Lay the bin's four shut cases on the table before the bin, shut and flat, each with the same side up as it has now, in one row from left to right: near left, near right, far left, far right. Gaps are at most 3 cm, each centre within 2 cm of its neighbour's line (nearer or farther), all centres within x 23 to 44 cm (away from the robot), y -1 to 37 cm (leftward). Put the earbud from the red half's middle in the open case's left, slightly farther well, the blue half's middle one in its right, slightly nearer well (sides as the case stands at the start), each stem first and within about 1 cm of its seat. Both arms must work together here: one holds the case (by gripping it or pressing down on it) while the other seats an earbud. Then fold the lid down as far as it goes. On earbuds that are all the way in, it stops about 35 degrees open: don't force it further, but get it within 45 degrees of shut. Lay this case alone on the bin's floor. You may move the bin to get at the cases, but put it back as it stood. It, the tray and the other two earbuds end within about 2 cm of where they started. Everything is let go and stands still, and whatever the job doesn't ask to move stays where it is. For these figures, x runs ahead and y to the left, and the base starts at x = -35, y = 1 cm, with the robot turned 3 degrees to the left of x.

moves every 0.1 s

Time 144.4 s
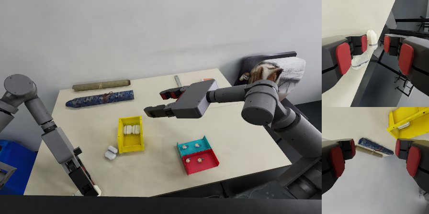C547 R495634380432558545445501417106e615607292 L433669291545571446545430445053e363602288 E500548

L498500503500500500540
L497499503500500500540
L496499504500500500530
L496499506500500500519
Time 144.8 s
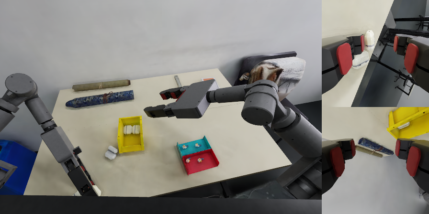C547 R495634380432558545445501416106e615607292 L432668291545570445544429445092e364602288 E500548

L495498507500500501513
L494497508500500501510
L493496508500499500508
L492495509500499500507
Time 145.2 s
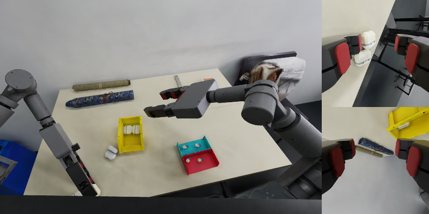C547 R495634380432558545445501416106e615607292 L430666294545570445544429445100e364599291 E500548

L492495509500500501506
L492494510
L492493510
L492490509
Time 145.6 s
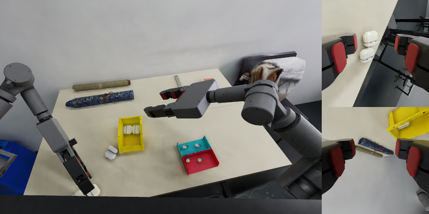C547 R495634380432558545445501416106e615607292 L426664299544571445546430445106e364595294 E500548

L493488509e495484507
L496484506e493484506
L499481503
L501472504501501500500
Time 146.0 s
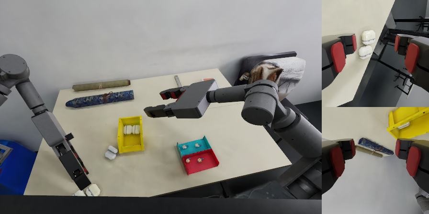C547 R495634380432558545445501416106e615607292 L425657301544571445546430445106e363589297 E500548

L502465508502502501500
L510472524508506504500
L517482537513510507500e526466529
L522490548516513509500e536463532
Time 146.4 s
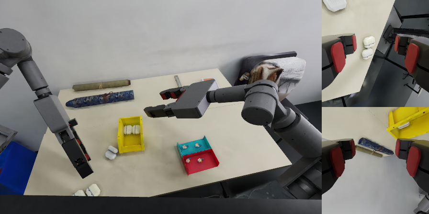C547 R495634380432558545445500417106e615607292 L430647312533581451544441432106e370578305 E500548

L523493553518514509500
L524494554519514509500
L524494553518514510500
L526496553518513509500
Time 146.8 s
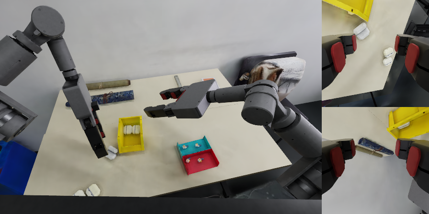C547 R496634380432558545445500417106e615607292 L440645334513594470534467412106e390565315 E500548

L527498552518512508500
L528501551518511506500e543494504
L530502551517511504500e539500501
L530503549517510504500
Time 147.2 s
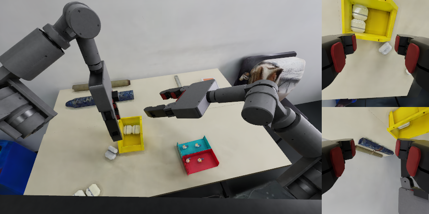C547 R495634380432558545445500417106e615607292 L452645355502600494521493402106e406561317 E500548

L529503548517509504500
L522503536512507503500
L514502525508505502500
L507501512504503501500e509508498
